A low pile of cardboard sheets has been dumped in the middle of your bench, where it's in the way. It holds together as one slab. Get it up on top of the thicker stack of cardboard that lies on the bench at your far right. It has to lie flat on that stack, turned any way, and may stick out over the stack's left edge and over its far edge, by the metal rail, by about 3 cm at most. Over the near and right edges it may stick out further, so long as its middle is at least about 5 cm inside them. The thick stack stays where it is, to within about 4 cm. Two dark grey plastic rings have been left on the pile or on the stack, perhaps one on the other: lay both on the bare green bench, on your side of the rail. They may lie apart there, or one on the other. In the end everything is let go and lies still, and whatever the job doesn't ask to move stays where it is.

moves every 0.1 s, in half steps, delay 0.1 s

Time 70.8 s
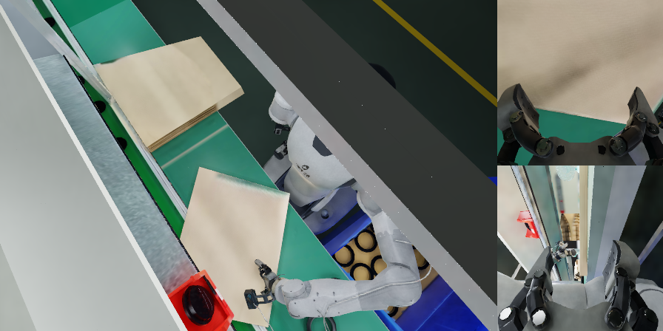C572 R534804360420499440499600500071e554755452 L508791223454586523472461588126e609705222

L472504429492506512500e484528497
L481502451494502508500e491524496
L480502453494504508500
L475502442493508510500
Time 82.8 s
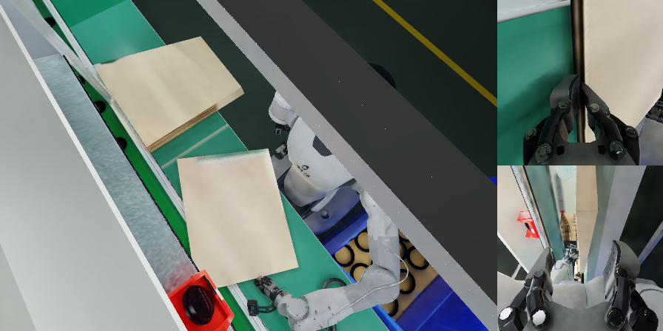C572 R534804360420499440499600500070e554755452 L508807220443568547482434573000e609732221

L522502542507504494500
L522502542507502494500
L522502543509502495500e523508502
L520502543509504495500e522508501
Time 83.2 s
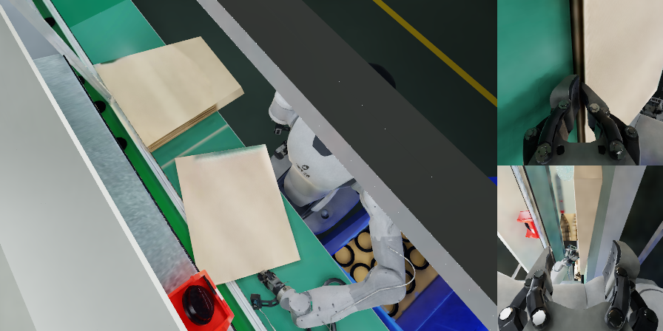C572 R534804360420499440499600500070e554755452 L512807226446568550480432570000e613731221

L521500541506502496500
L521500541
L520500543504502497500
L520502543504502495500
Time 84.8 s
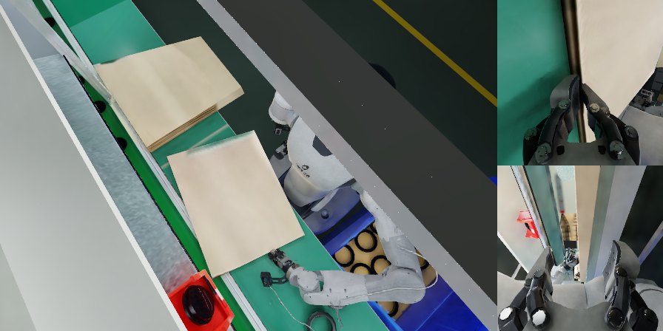C572 R534804360420499440499600500070e554755452 L524806247450569553474430566000e626729222

L509504522e507510503
L511504527
L513502528504504497500
L510502525
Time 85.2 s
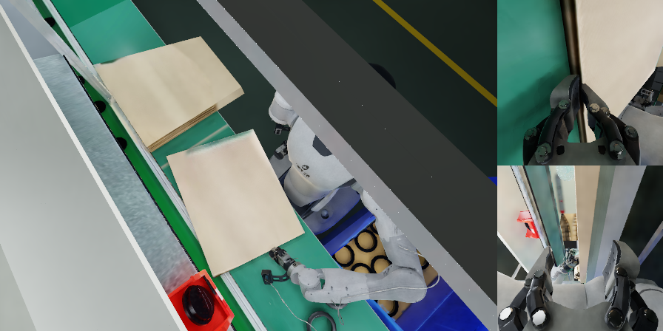C572 R534804360420499440499600500070e554755452 L525806250450569553474430566000e628730223

L508502517
L506502512
L504502511
L504502511
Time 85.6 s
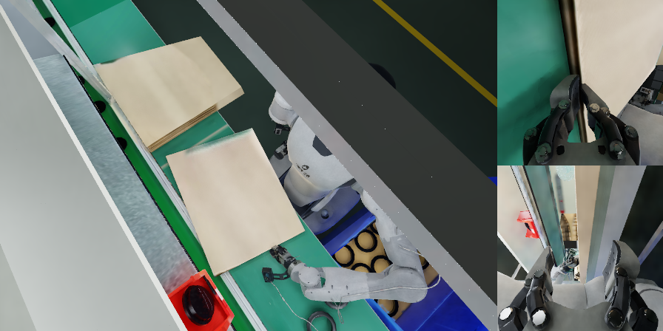C572 R534804360420499440499600500070e554755452 L526806251451569554474430566000e628729223

L504502511
L504502511
L502502510
L503502508
L506502516502500496500
L508502521
L510500531
L511500534
L512500536
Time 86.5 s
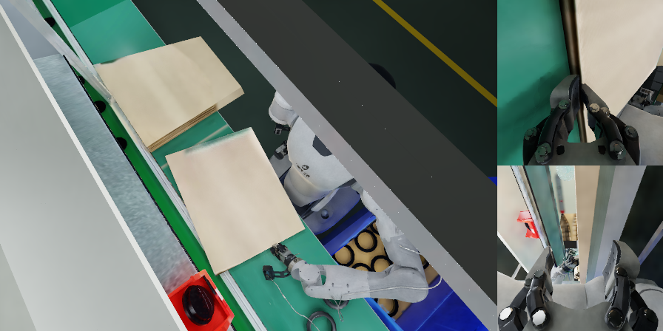C572 R534804360420499440499600500070e554755452 L526806254452569553472430566000e629729223

L512502539504502497500
L515500543504502495500
L514500544
L514500544
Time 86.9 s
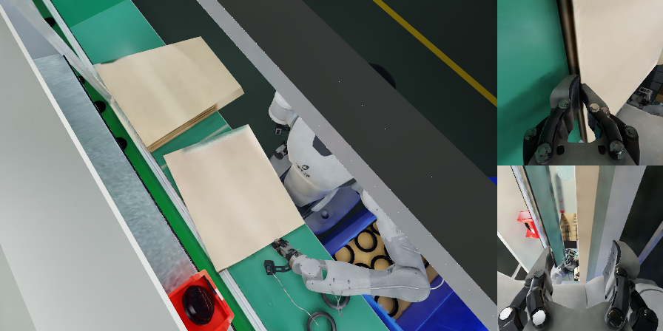C572 R534804360420499440499600500070e554755452 L528806259452570553471430566000e631729223

L515500543
L515500543504502497500
L515500543504502495500
L515500543
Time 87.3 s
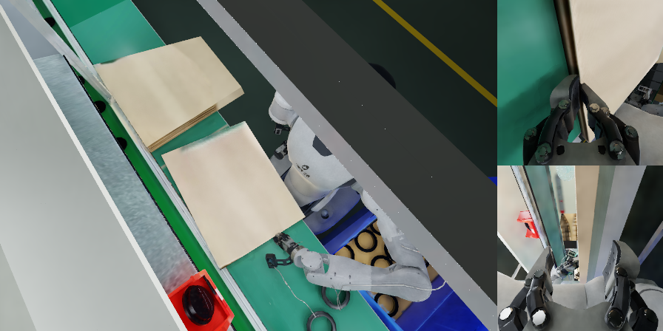C572 R534804360420499440499600500070e554755452 L530806266453570554470430565000e632729223

L515500543
L515500543
L515500543504502497500
L514500540506502496500
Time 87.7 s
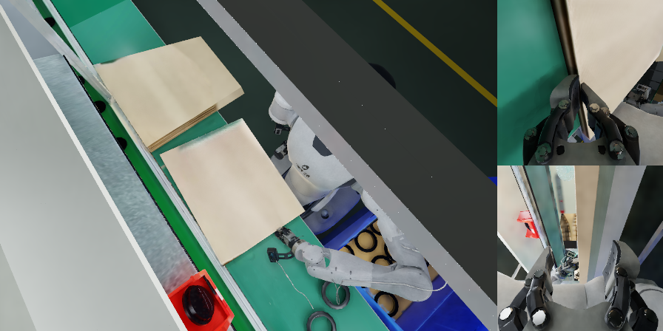C572 R534804360420499440499600500070e554755452 L532806272453570554470430565000e633729224

L513500537505502498500
L510500529
L511500527
L500500500500500500500
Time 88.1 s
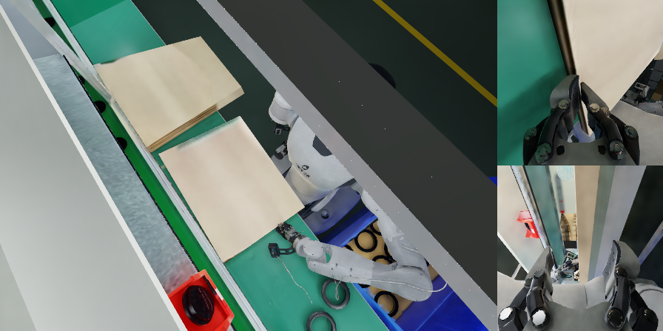C572 R534804360420499440499600500070e554755452 L534805276454570555469430564000e633729224

L500500500
hold
hold
hold
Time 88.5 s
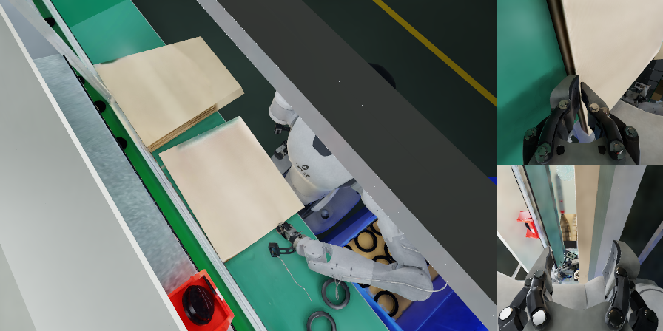C572 R534804360420499440499600500070e553755452 L534805276454570555469430564000e634729224

hold
R480502506500502500494 L511486485
R462504511503502499494 L521470470
R455502507502502501487 L523456456
R458500500502502501490 L520450452
R459502498502502501494 L522448449
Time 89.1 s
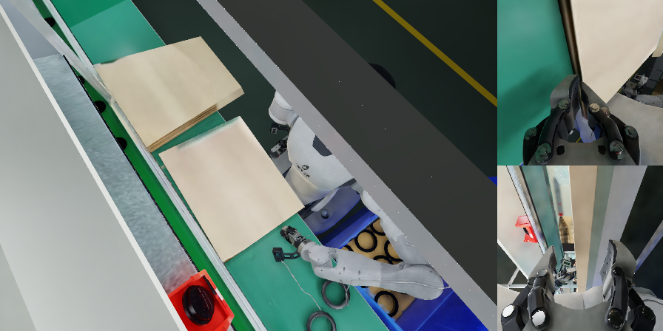C572 R527805362419501441500600501060e549754453 L538799270455570555469429564000e639725226

R474498499 L511466468
R477498492 L510468465
R475500484 L515458459
R469496481e498506499 L515450445
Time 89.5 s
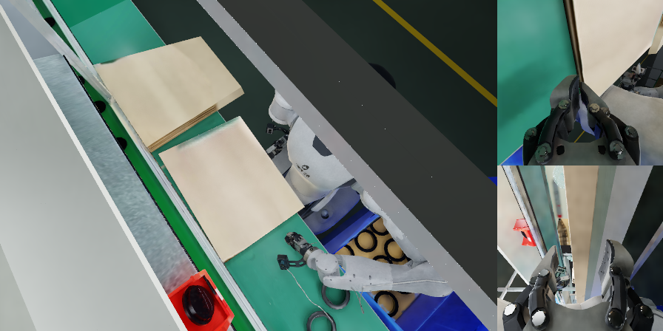C572 R521806361419501442500600502057e546755453 L542792263455570556469429564000e645721228

R478496485e503502499 L510462460
R483498490 L509470467
R485500490 L509472471
R483498490 L507472470
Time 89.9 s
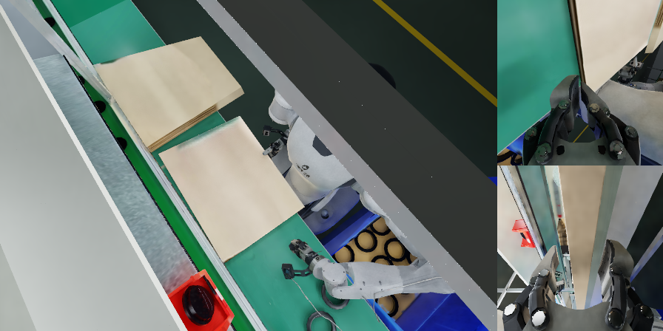C572 R517806358419501442500600502057e546756453 L545785256454570555469429564000e649719230

R487498490 L507476477
R491498491 L505482480
R492498494 L503486484
R494498495 L502488487
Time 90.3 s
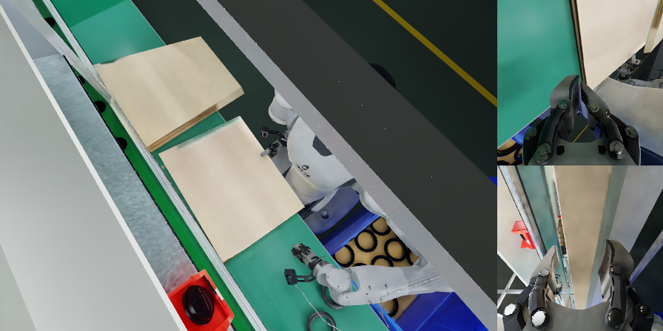C572 R515806356419501442500600502057e545757452 L546781252454570555469430564000e651718231

R494498495 L502488490
R494498495 L502488490
R493498497 L503488488
R493498497 L503490488
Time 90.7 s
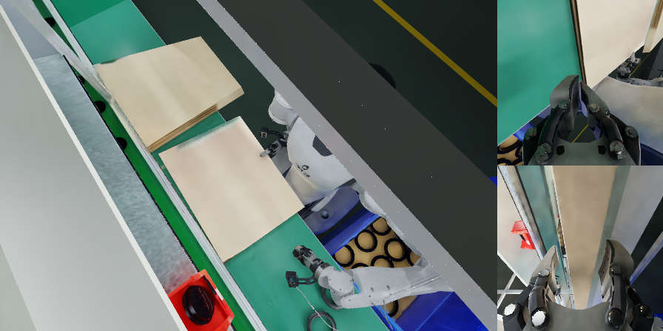C572 R514805356419501442500600502057e545757452 L547779250454570555469430564000e652718232

R495500496 L502494492
L499496497
hold
hold
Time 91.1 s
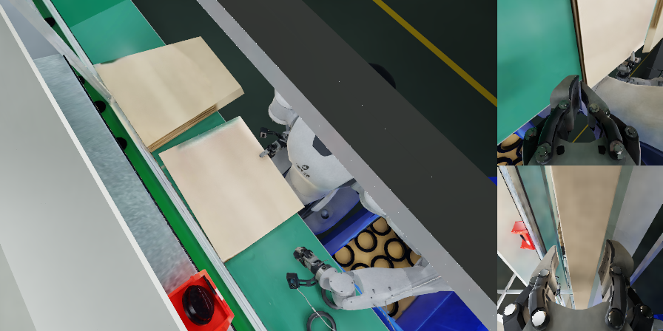C572 R514805355419501442500600501057e544758452 L547778249454570555469430564000e652717232

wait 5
R496500498
R492500494
R492498494
R490496493
R490498493
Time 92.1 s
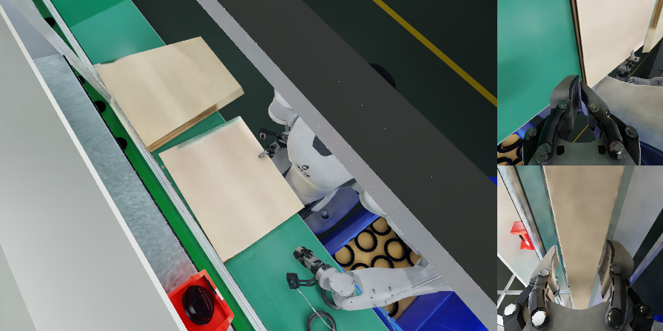C572 R512806354419501442500600502057e544758452 L547778249454570555469430564000e652717232

R489498495
R489498495
R490498493
R492496494
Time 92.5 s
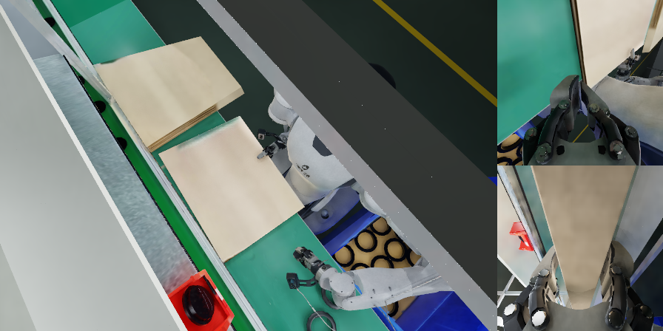C572 R511806353419501442500600502057e543759452 L547778249454570555469430564000e652717232

R490496493
R500500500
R500500500500500500500
R499500502
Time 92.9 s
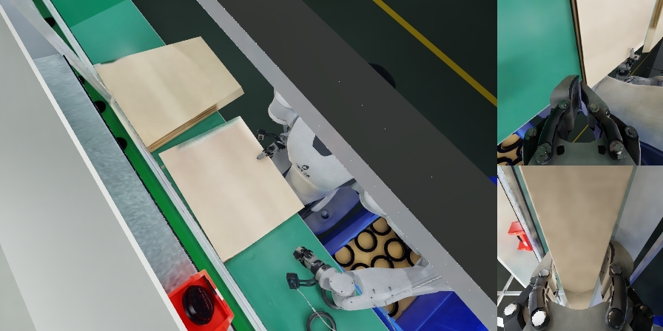C572 R511806353419502441501600502056e543759452 L547778249454570555469430564000e652717232

hold
hold
hold
R502494501499500502500
R504490502496500503500
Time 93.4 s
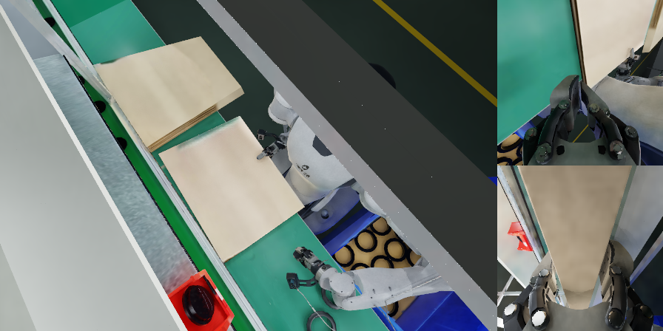C572 R511806353419502441501600503056e543759452 L547778249454570555469430564000e652717232

R501494503496500503460
R501500503500500500460
R499500502500502500460
R500498500500500500474
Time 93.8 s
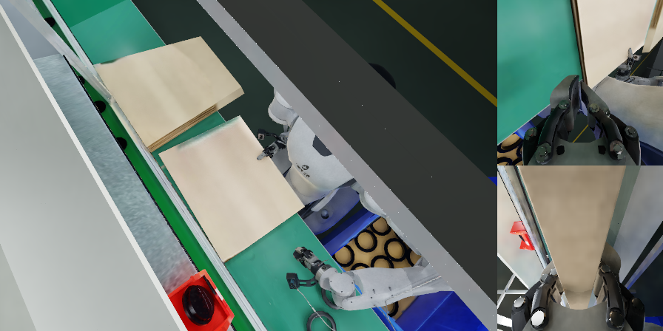C572 R511806353419501441500600502027e543759452 L547778249454570555469430564000e652717232

R500498500500500500474
R500498500500500500474
R500492500495500506490
R500484500490500511490
R498470499489500515490
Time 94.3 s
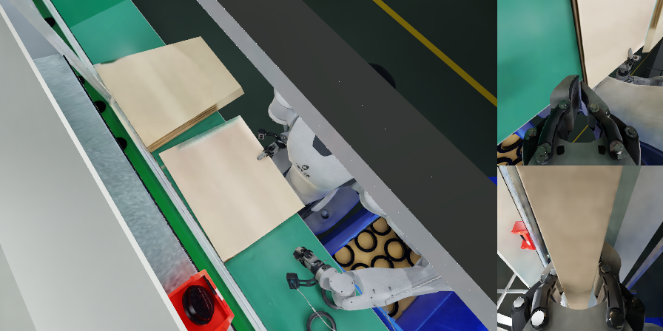C572 R511805354419498441498600500027e543759452 L547778249454570555469430564000e652717232

R497460496488500516490
R497444496486500516490e520494500
R497436496487500514490e516486503
R497432496490502511490
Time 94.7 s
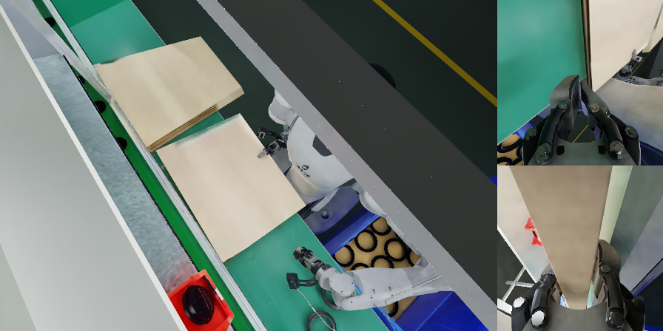C572 R511798354420488442489599494028e546758452 L547778249454570555469430564000e652717232

R497428496491500509490
R497440496493500506490
R497450496496500505490
R497468496
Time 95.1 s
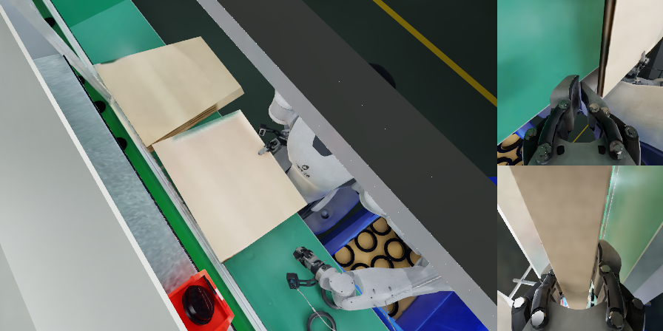C572 R511788354420483443486599492028e546754453 L547778249454570555469430564000e652717232

R497478496
R497484496
R497486496
R497486496
R500486496
R500486496
R497486496
R497486496
R497486496
R477480507496504503490
R455474516496510505490
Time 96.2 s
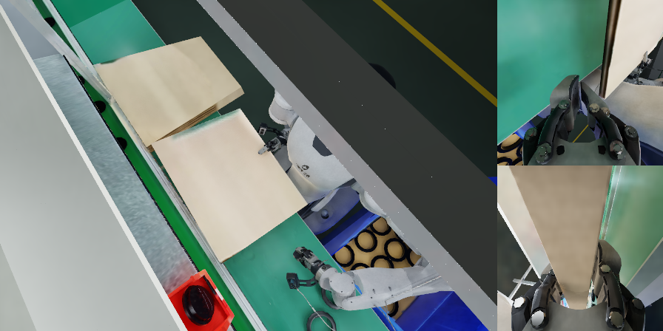C572 R511787354420483443485599492028e545753454 L547778249454570555469430564000e652717232

R438472524496516503490
R435470525496516503490
R434466526497516505490
R457474515497510505490e503490504
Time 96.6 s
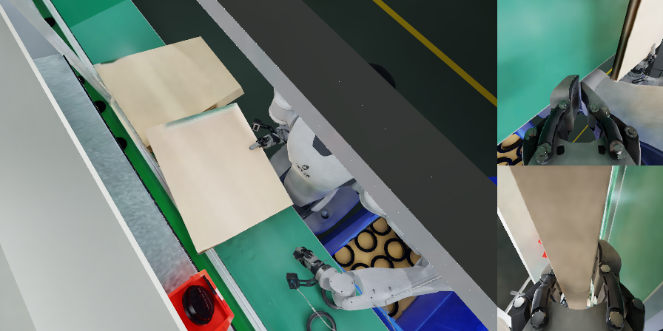C572 R499783359414483452484598493028e541751455 L547778249454570555469430564000e652717232

R457476515497510505490e512490503
R446474521496514503490
R432468532496518503490
R454472518497510505490
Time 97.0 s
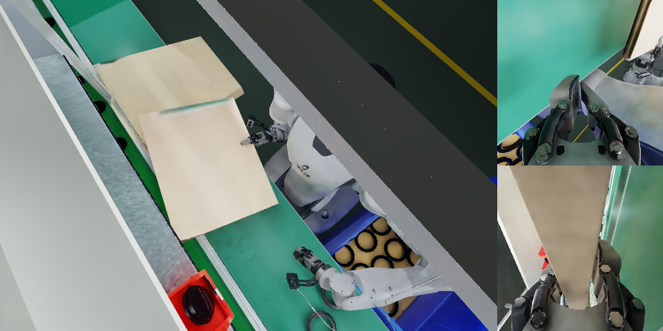C572 R489780364410482461483598494028e541749455 L547778249454570555469430564000e652717232

R457474520499508506490e523488502
R446476530498512504490e534482503
R436470543497516505490
R457472526497510505490
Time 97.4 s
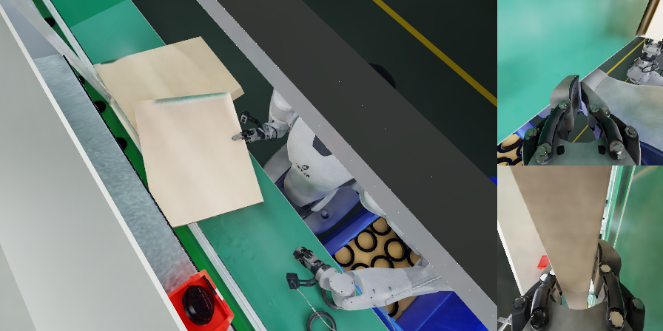C572 R478777370407482469483598496028e543746456 L547778249454570555469430564000e652717232

R461474526497506505490e526486501
R454478540497508505490e549482499
R445474556497514505490
R461476537499508506490
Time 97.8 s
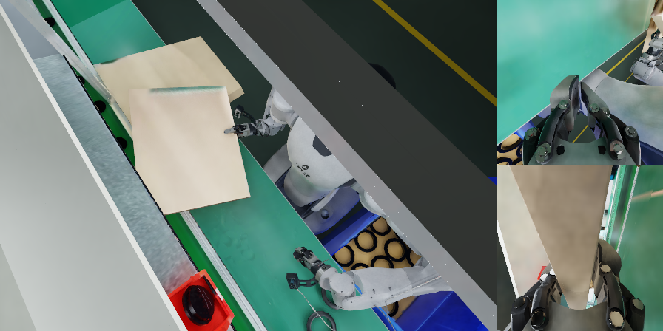C572 R469775377405482476482598496028e548743456 L547778249454570555469430564000e652717232

R466476539499506506490e578502480
R461478550497506505490e584504476
R454478569497512505490
R467478546498508508490
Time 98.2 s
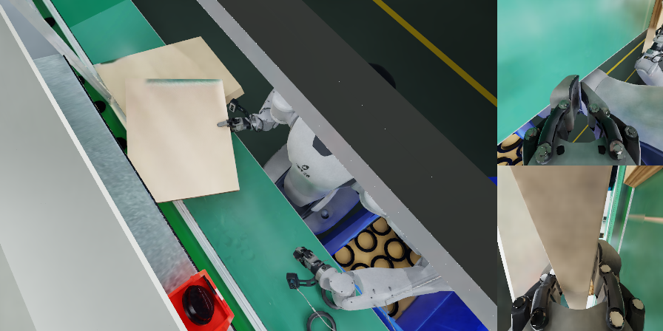C572 R462773386404482481482598497028e562742453 L547778249454570555469430564000e652717232

R474478541499502506490e536504484
R472482555497502505490e548504478
R466478577499508506490
R474478554499508506490
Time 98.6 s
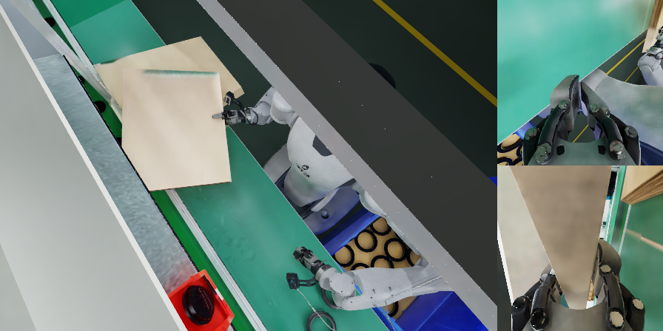C572 R456773397403482484482598497028e568742450 L547778249454570555469430564000e652717232

R484480548501504507490
R485482559499504506490e533506482
R484482581499508506490e534506479
R487482560499506506490
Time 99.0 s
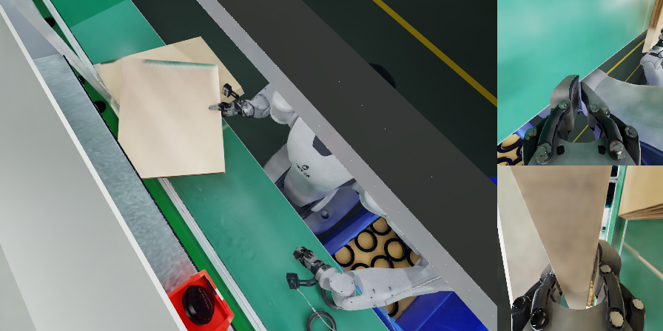C572 R452772406403482486482598498028e572742448 L547778249454570555469430564000e652717232

R494482555501504507490
R500482562499504506490e529504481
R502482580499506506490e533508476
R501484564499506506490
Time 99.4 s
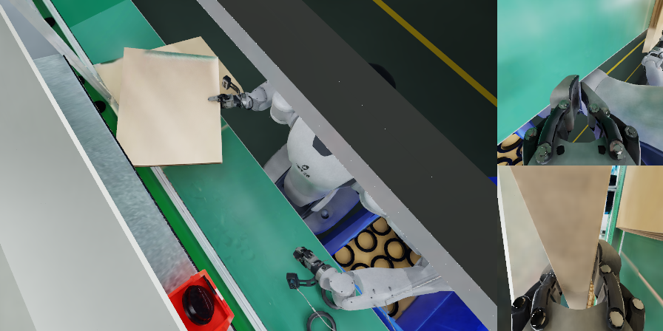C572 R451771420402481489482598498028e576742445 L547778249454570555469430564000e652717232

R506484558501506507490
R510482562501504507490e526512477
R513484579502506505490e534520470
R509484564500508504490
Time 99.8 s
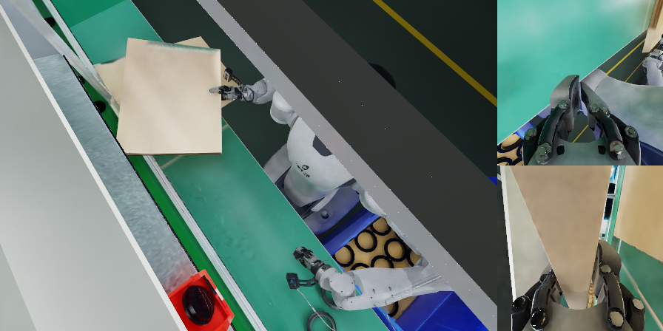C572 R452771431402481491481598499028e580742442 L547778249454570555469430564000e652717232

R508484563499506506490
R511486565500504504490e517526477
R513486579502506505490e521538470
R511482565500508509490
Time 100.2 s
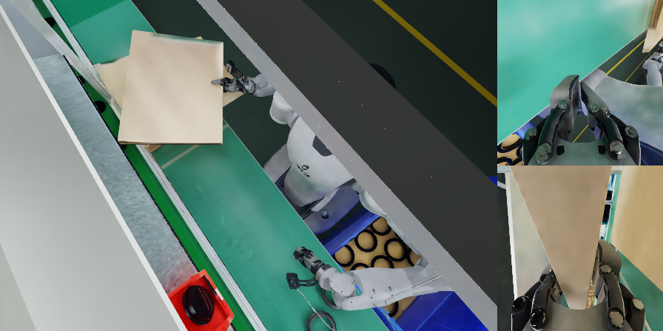C572 R454772443402482493482598499028e584745439 L547778249454570555469430564000e652717232

R509482564501508507490
R512484568500504504490e507534481
R512484581502506505490e505546476
R511482565500508509490
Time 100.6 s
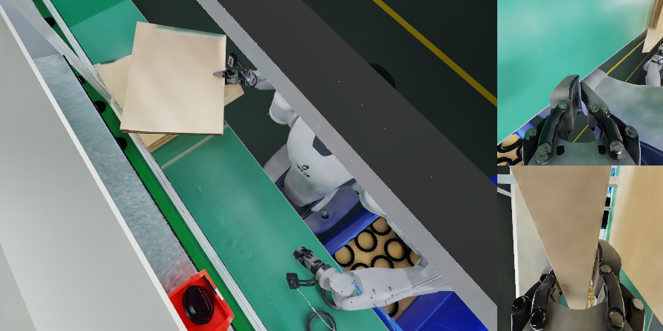C572 R456772455402482495482598500028e585750436 L547778249454570555469430564000e652717232

R510480567500510509490
R512484568500506504490e493528492
R514484582500506504490e490532493
R514482564501508507490
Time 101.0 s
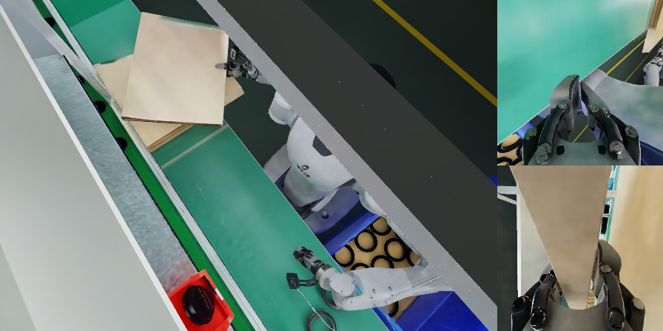C572 R458772467402482498482598500028e584755434 L547778249454570555469430564000e652717232

R511482565501510507490
R508486568499506506490
R510484582500508504490
R509486564502508505490
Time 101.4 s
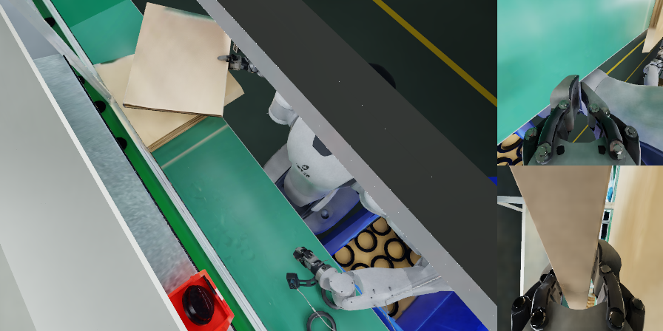C572 R461772479402481502481598501028e582758435 L547778249454570555469430564000e652717232

R508486562502510505490
R506486567501510507490
R509486584501512507490
R508486563502510505490
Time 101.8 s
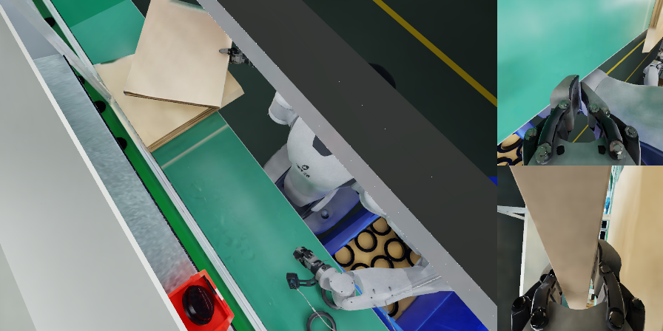C572 R462773492402481507481598502028e578758438 L547778249454570555469430564000e652717232

R508494559500510504490
R504502566500510504490
R508506577501512503490
R508526557501510498490e471498519
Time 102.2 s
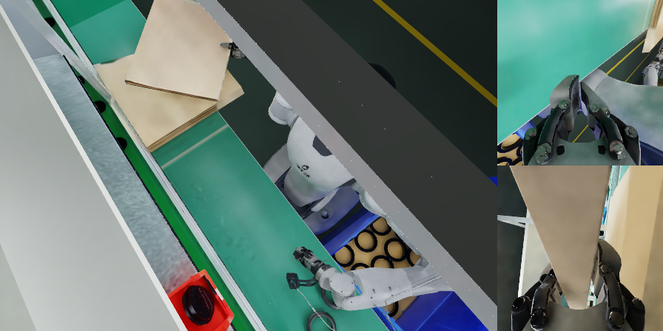C572 R463776503402483513483598503028e573760441 L547778249454570555469430564000e652717232

R504544533500506496490e475500515
R500536513
R501536507500502496490
R498542508500502496490
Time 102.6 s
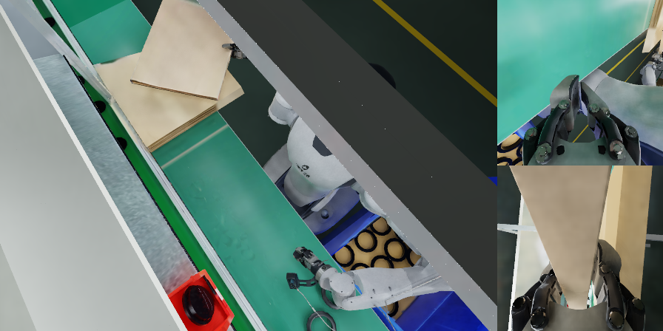C572 R464785509402488516488599503028e569760443 L547778249454570555469430564000e652717232

R499550506498502490490
R499540506498502490490
R499512506
R499498506
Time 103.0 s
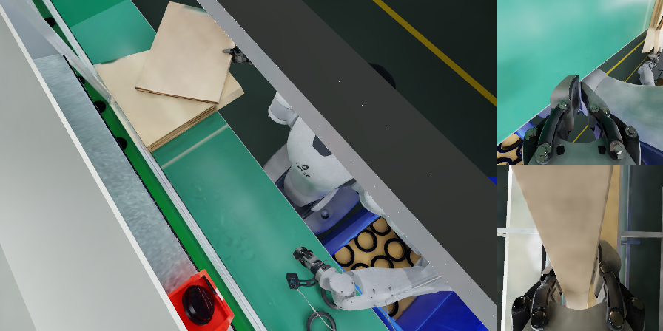C572 R464795509401495516495600502027e567762444 L547778249454570555469430564000e652717232

R500496504500502500538
R500496504500502500538
R500498504500502500533
R504502506500502500513
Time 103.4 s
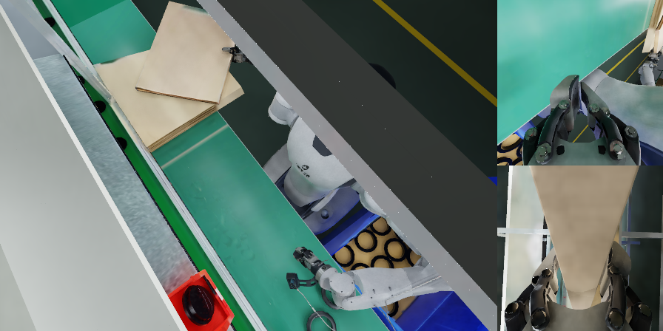C572 R463794509401495516495600502057e567761444 L547778249454570555469430564000e652717232

R505502504
R503502504
R505502504
R505502504
R528502502
R550502502
